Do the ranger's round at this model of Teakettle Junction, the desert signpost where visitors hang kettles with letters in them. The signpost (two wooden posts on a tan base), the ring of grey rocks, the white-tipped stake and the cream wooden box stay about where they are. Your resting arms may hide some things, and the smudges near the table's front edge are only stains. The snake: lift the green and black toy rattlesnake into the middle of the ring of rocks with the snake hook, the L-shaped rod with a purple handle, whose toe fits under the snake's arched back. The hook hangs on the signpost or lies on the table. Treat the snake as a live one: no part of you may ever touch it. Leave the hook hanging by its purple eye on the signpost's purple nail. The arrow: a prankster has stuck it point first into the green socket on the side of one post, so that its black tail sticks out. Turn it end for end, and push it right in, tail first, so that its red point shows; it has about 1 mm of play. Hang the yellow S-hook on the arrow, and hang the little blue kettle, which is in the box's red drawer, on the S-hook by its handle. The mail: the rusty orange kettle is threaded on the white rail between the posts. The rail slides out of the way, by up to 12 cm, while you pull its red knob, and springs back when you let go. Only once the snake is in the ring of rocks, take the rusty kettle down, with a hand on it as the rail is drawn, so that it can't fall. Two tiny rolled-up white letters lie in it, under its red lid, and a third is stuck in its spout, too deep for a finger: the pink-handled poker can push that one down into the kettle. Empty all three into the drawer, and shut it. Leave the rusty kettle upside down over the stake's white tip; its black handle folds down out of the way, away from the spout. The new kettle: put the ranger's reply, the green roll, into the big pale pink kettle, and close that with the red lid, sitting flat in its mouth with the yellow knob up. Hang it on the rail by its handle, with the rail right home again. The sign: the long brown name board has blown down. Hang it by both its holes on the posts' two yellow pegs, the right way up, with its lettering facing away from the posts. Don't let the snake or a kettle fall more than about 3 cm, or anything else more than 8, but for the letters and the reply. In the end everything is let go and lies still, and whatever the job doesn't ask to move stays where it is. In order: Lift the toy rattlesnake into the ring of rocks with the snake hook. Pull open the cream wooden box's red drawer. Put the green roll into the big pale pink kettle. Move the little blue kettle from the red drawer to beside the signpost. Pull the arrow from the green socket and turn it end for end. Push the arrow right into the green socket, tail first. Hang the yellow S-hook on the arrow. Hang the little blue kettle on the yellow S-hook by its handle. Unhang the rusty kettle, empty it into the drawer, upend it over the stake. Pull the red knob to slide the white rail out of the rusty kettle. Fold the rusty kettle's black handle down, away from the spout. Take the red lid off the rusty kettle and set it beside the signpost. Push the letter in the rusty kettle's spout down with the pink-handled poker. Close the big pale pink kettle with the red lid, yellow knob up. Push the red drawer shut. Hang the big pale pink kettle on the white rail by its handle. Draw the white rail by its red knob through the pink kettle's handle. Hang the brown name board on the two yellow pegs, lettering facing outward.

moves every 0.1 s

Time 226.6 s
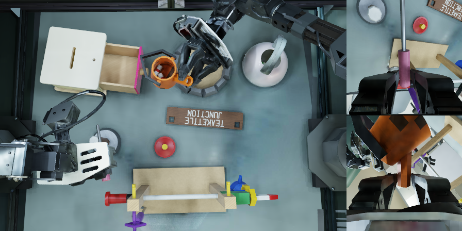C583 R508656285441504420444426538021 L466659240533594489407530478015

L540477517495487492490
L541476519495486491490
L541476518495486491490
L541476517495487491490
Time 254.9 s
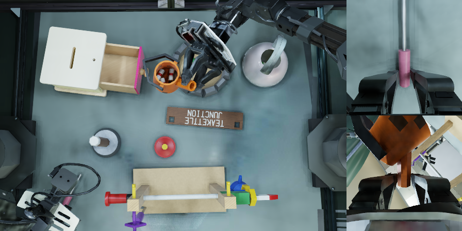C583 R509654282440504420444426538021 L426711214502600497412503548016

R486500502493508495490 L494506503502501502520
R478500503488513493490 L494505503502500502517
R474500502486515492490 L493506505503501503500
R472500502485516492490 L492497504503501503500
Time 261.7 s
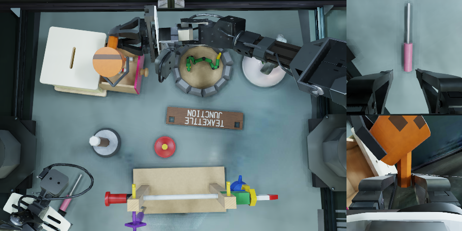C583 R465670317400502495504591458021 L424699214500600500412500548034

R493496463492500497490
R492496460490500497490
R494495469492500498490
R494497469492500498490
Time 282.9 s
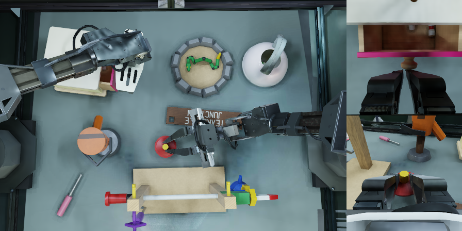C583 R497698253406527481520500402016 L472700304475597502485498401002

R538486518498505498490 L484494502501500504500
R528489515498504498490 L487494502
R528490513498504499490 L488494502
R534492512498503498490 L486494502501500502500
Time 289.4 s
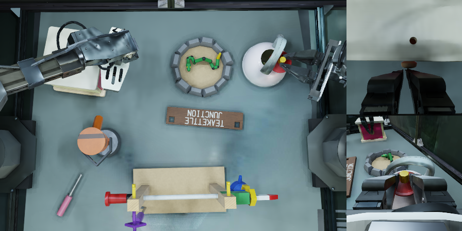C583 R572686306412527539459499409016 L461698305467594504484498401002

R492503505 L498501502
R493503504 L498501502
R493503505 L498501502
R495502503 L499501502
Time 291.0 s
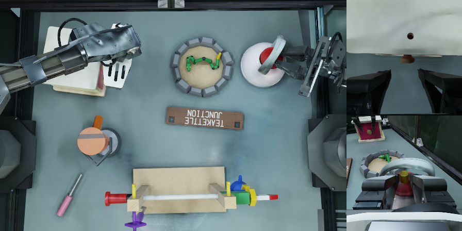C583 R567688310412527539459498409016 L464695305467594500487496401041

R497501500 L520484465487497494500
R498503500 L516483459487497494500
R500503501 L514479457487497494500
R499502500 L512477455487498494500
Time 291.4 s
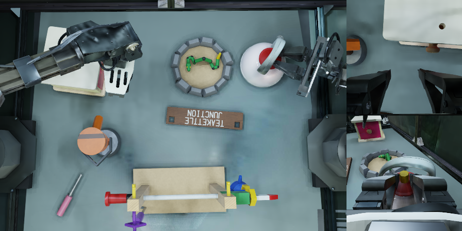C583 R567689310412528539459498409016 L467689294472595484492481402041

R499502500 L509479453487498495500
R499502500 L507480453488497495500
L506480452487497495500
L505479451487497495500
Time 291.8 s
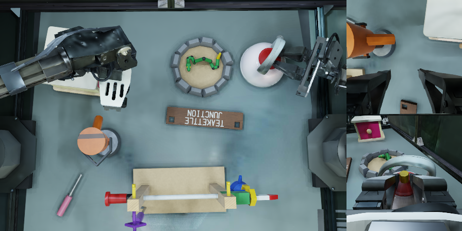C583 R566689310412527539459498409016 L467682280478593469495467406041

L505480451487497496500
L505480452487497496500
L505480452486497496500
L505480452487497497500
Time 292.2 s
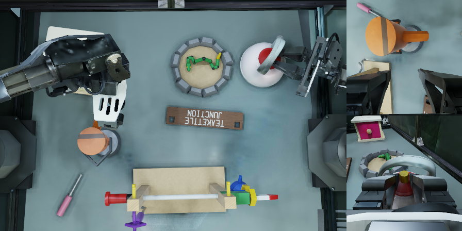C583 R566689310412527539459498409016 L467676267485588455498454411041

L505479452487497497500
L505479451486497497500
L505479452486497497500
L506479452485497496500
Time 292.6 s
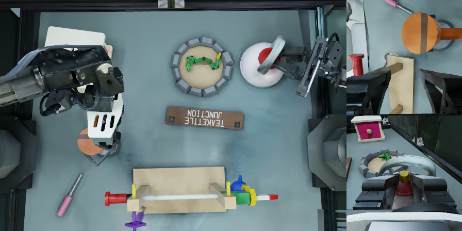C583 R566689310412527539459498409016 L468668254490581442499442419041

L505479451485497496500
L505480454485497497500
L505487466490498498500
L505491469490498499500
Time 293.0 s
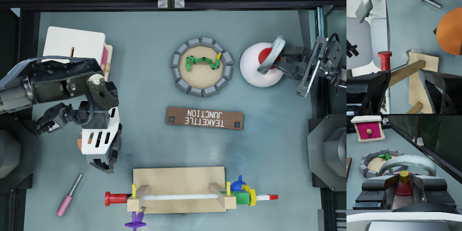C583 R566689310412527539459498409016 L468663242496573432499432427041

L505493470489497499500
L505494469488497499500
L504495474490498499500
L504499478494499499500
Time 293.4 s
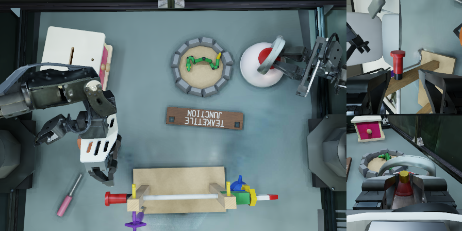C583 R566689310412527539459498409016 L469661236500566425501425434041

L503503481496500500500
L503504482
L503505482
L503505483
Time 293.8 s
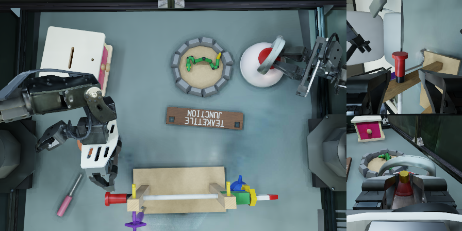C583 R566689310412527539459498409016 L469663233500565424501424435041

L503505483
L502505484
L502504487
L503501489
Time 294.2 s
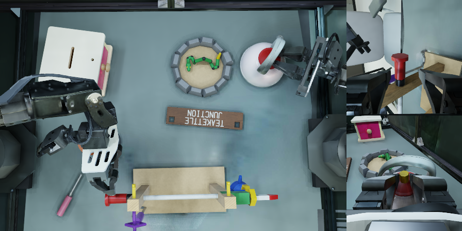C583 R566689310412527539459498409016 L469664231500565424501424435041

L503500490
L503500490
L502500490
L503500490
L503500490
L503500490
L503500490
L503500490
L502501492
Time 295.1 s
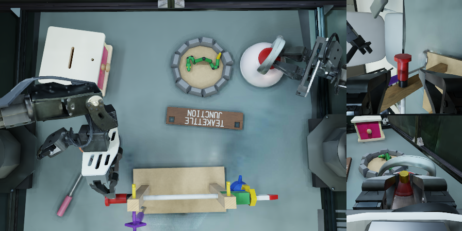C583 R566689310412527539459498409016 L469664230500564423500423436042

L502502496
L502502499
hold
hold
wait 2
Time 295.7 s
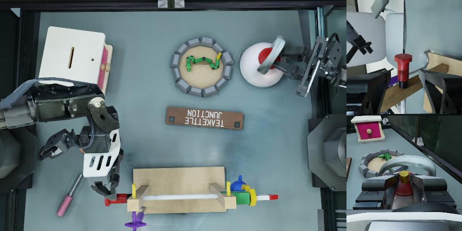C583 R566689310412527539459498409016 L469664229499564423500423436042

hold
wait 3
R500500500500500501514 L499500500
R500501499500500501511 L498500499
R510500496500500500509 L498500499
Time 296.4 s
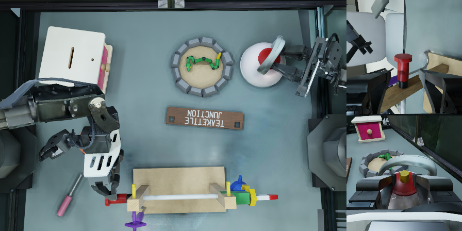C583 R566690309412527538460498409026 L469665229499564423501423436042

R519499492 L498500500
R529496490 L498501500
R532494487 L498500500
R524493489500496497500 L498500500
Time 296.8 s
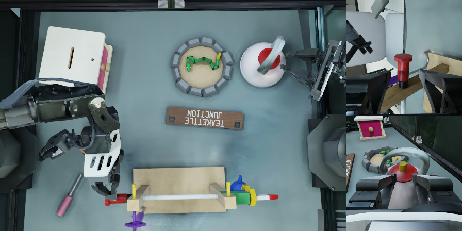C583 R574689307412527539460499409026 L469665229499564423501423436042

R514493492501490494500 L498500500
R507491497503485490500 L498500500
R507489502505483488500 L498500499
R508487505505482488500 L498500500
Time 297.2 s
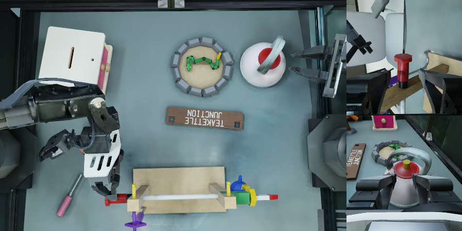C583 R578686305410537523476504403026 L469665229499564423501423436042

R507486506505482487500 L498500500
R505485506506481487500
R504484507506481487500
R503484508505481488500
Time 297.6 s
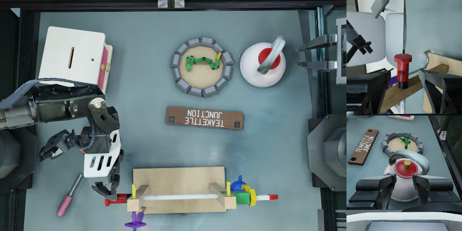C583 R580682307414550505500511401026 L469665229499564423501423436042

R501484508505482488500
R499485508505482488500
R498485510506482487500
R497487511506482487500
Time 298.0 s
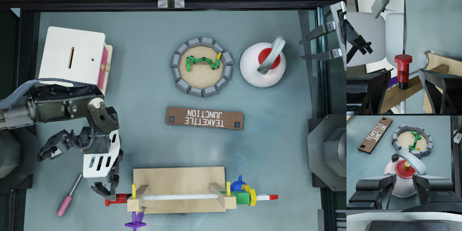C583 R580678309423563489525514404026 L469665229499564423501423436042

R495489511505482488500
R493491511505482488500
R492491511505482488500
R492493511505482488500
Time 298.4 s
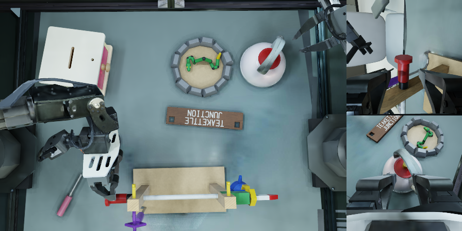C583 R578675312438574476548512413026 L469665229499564423501423436042

R492492512506481488500
R492493512506482488500
R491493512506482489500
R492493511506482489500
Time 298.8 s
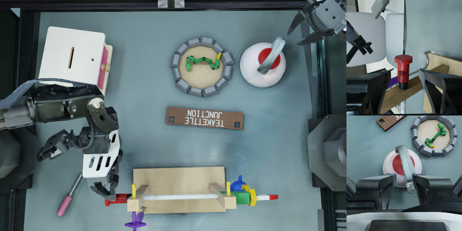C583 R575675315454583469566509425026 L469665229499564423501423436042

R493492511506482488500
R495493509506483488500
R496492509506483489500
R496497505504490493500
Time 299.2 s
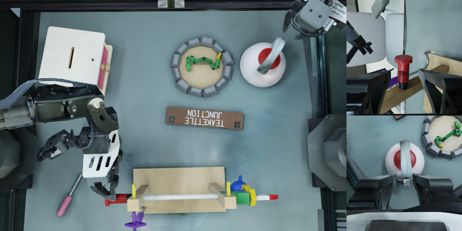C583 R573674317476590464582500443026 L469665229499564423501423436042

R497501502503496497500
R498504500
R498505500
R498506498
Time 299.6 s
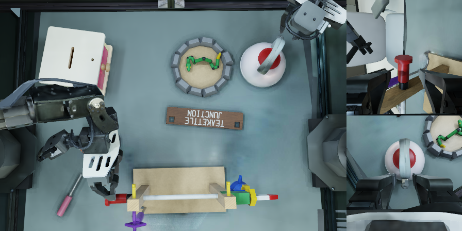C583 R572675318478591466584500445026 L469665229499564423501423436042

R498506496
R498506496
R499503497
R499501498
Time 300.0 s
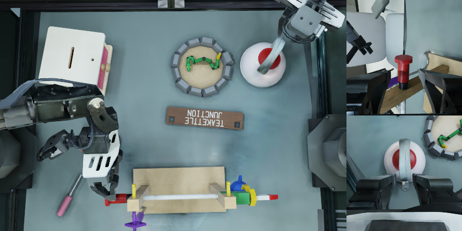C583 R572677317478591466584499445026 L469665229499564423501423436042

hold
hold
hold
hold
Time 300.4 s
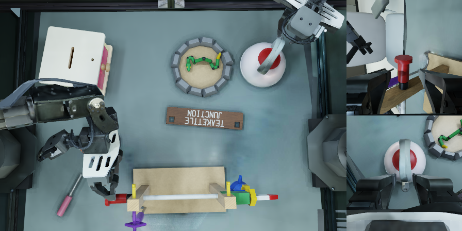C583 R572678316478591466583499445026 L469665229499564423501423436042

hold
R500498500
R500498501
hold
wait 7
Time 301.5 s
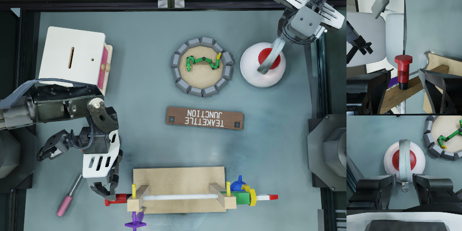C583 R572678316478591466583500445026 L469665229499564423501423436042

R499505498500499500516
R498510497500500500516
R497513495499500500509
R497510496
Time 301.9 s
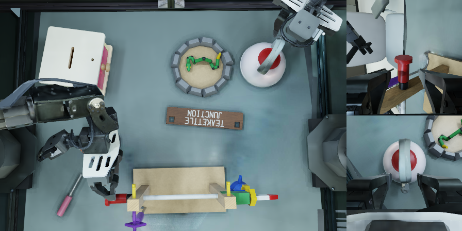C583 R572679316477591467583501445041 L469665229499564423501423436042

R497509496
R497510497
R497512496
R497512495
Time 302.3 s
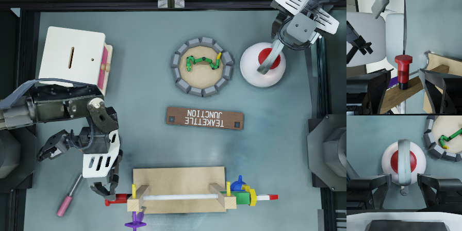C583 R571682315477592467583501445041 L469665229499564423501423436042

R497512495
R498509496
R499507497
R499505498
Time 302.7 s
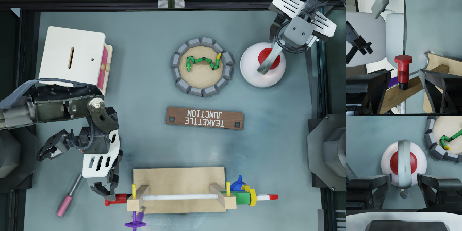C583 R570684314477592467583501445041 L469665229499564423501423436042

R500504499
R500504499
R499504498
R499504498
R499504498
R500504498
R499504498
R500503498
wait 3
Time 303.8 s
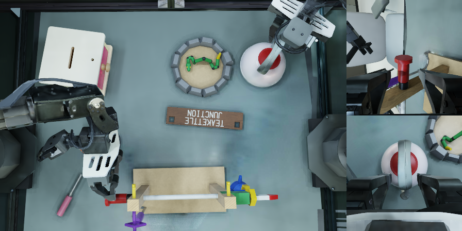C583 R570684314477591466584500445041 L469665229499564423501423436042

R500501500500500500460
R500500500500500500460
R500500500500500500473
R500500500500500500478
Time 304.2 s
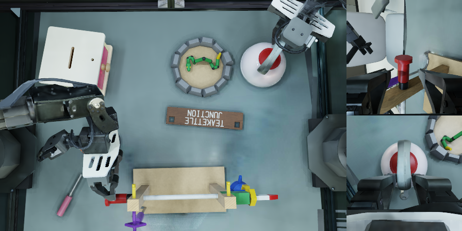C583 R570685314477591466584500445023 L469665229499564423501423436042

R500501500500500500478
R499500500500500500478
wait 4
R498485498
R496471495
R496470497
R491465495502499501490
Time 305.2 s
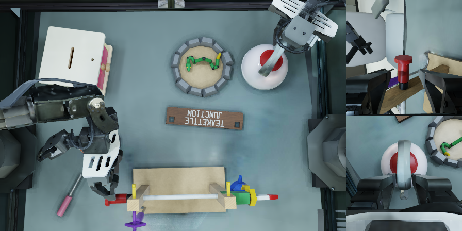C583 R569679311479591463584498446023 L469665229499564423501423436042

R488463490502498501490
R484458486502497502490
R486467490503498502490
R484472487503496502490
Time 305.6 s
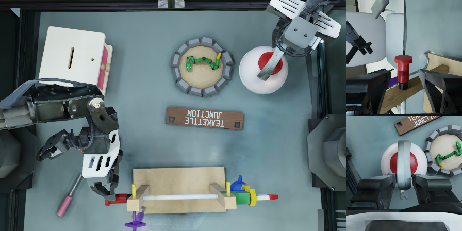C583 R565670307479591463585498448023 L469665229499564423501423436042

R481474482502494501490
R476471477502492502490
R481477482502494502490
R480480482502494502490 L500503497
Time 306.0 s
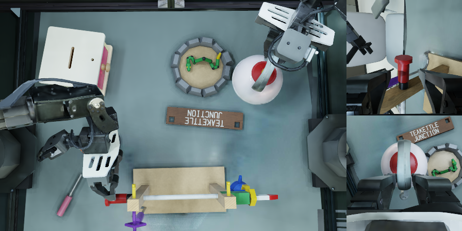C583 R558663299483591461590498456023 L469665229499564423501423436042

R478481479502493502490 L501504495
R473480474502491502490 L501506493
R478482479502492502490 L501505493
R477485480502492502490 L501506493
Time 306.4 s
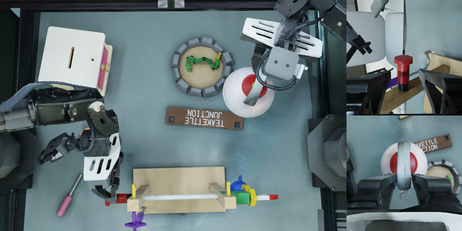C583 R550660290487591460594498466023 L469666227500564423500423436042

R475486480502492502490 L501507493
R470486475502490502490 L501508492
R476489480501492501490 L501507493
R475491480501492502490 L501507493
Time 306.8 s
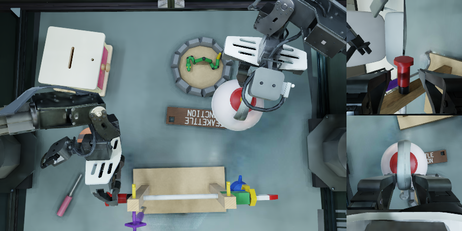C583 R542657282491591460597499477023 L469667225500564423500423436042

R473491481501492502490 L501508493
R468491476500491502490 L501509492
R475492481500493501490 L500508493
R475493481500494502490 L500505495
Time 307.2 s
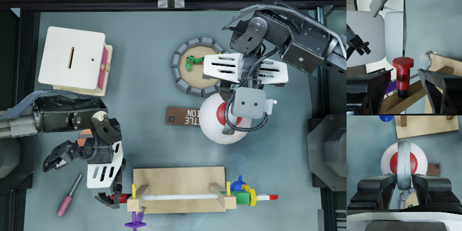C583 R533656275496591458599499487023 L470669224500564423500423436042

R472495480501494502490 L500504497
R467495476501492502490 L500503498
R474494480501493502490 L500503498
R475496481501495502490 L500503497
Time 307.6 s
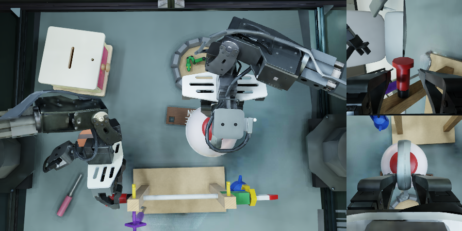C583 R524657267500591458600498496023 L470669223500564423500423436042

R475497484500497502490 L500503498
R475499483500498502490 L500503498
R477498484500498503490 L499503499
R482496489501499503490 L499503499
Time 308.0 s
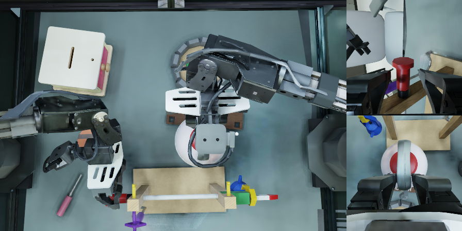C583 R517659261502591458600498499023 L470669223500564423500423436042

R485496492 L499503498
R487496494 L500502498
R488496495 L500503498
R490496496 L499503499
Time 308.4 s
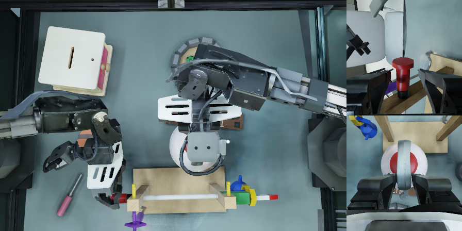C583 R515660259502591458600498500023 L470669223500564423500423436042

R490496496 L500502498
R490496496 L500502498
R490495496 L500502498
R491494497 L500502498
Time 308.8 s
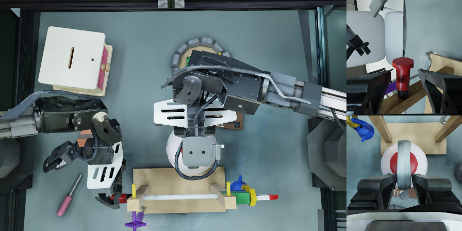C583 R513661257502591459600498500023 L470669223500564423500423436042

R493492499 L500502498
R495491500500500503490 L500502498
R495492501
R496492501
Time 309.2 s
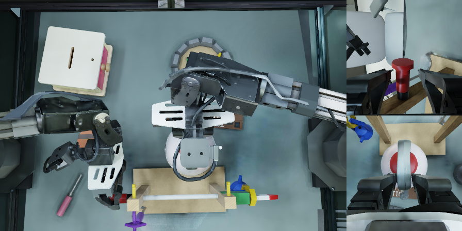C583 R512662256502591458600498500023 L470670223499564423501423436042

R496491501500501503490
R496491501500501503490
R496491502500501503490
R496491502500501503490
R497491502501501503490
R497492502
R497492502
R497492502
R497491501
R497491501 L500500500500500500460
R497491501 L499500500500500500460
R497491501 L500499500500500500472
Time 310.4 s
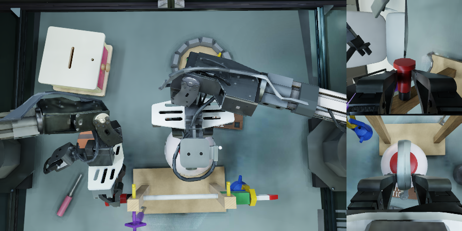C583 R511662256502591458600498500023 L470669222499563422500422437018

R496491502 L499502502501500500482
R497492502 L499502502501500500482
R497491502500501503490 L499502502501500500482
R497491501 L499502502
R497492502 L499502502
R497492502 L499502502
R497492502 L499502502
R497492502 L488499502
R497492502 L477497502
R497492502 L468497501
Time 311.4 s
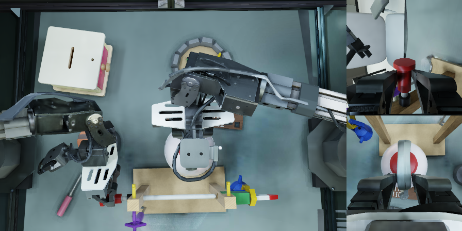C583 R511662256502591458600498500023 L465669222500563423500423437019

R497492502 L465497501
R497492502 L464497501
R497492502 L464497501
R494496489501499502490 L463497501
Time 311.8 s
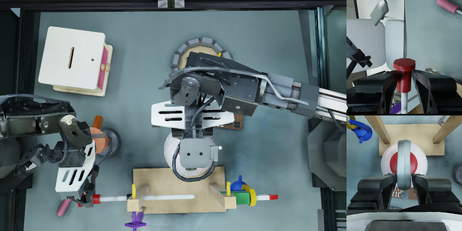C583 R511661256501591458600498500023 L454669222500564423500423436019

R491499476 L463497502
R488502464500497502490 L465497501
R489505460500495501490 L467497501
R492504473500496501490 L478497501
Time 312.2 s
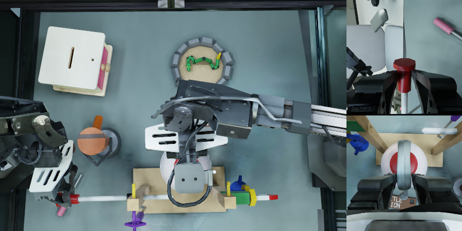C583 R508664245503591459600498504023 L442669223499564424500424436019

R493502479 L489497501
R493501481 L496497500
R495500486 L498497500
R496501484 L499497500
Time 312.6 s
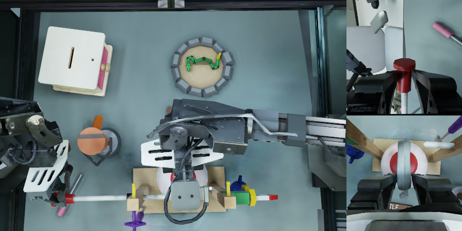C583 R506665239503591459600500505023 L441669223499565424500424435019

R497502485 L499497500
R497503485 L499497500
R498501489 L500497500
R499501491 L499497500
